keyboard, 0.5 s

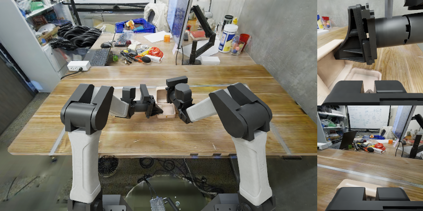R 47 537 609, -29 14 95, 96 0 29, 0. L 3 588 520, 94 24 25, 26 -3 -96, 0. Camera 620, -1 72 69, 100 2 0

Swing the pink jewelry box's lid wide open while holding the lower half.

R> a1 w5 i1 e1 L> d1 r5 w3
